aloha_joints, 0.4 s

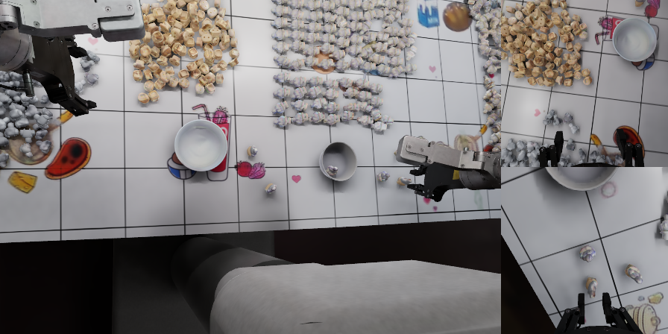R joints 4 92 -46 -125 19 44 35, 204 -363 51, 0 0 -100, 96 -30 0, 23. L joints -56 81 70 -111 -28 29 -59, 339 264 136, 8 -42 -90, -98 -19 0, 69. Camera 149 199 707, 11 -30 -95, -2 -95 30
[-0.972, 1.421, 1.226, -1.936, -0.483, 0.515, -1.038, 0.99, 0.074, 1.607, -0.812, -2.176, 0.335, 0.765, 0.619, 0.33]

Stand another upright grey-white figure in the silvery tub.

[-0.972, 1.421, 1.226, -1.936, -0.483, 0.515, -1.038, 1.00, 0.059, 1.558, -0.823, -2.140, 0.299, 0.764, 0.615, 0.31]
